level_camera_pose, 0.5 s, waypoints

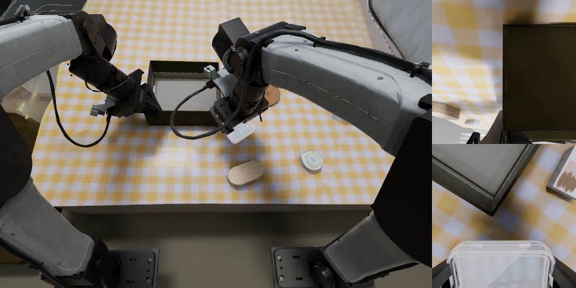R 45 471 273, -12 99 10, 81 4 58, 69. L -143 466 297, 54 84 -3, -4 6 100, 2. Camera 551, 0 91 41, 100 0 0
R511618318488599510581504558069 L464617324554584497496506600002

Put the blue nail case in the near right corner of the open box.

R502601329497598518595497532058 L464617324554584496496506600000
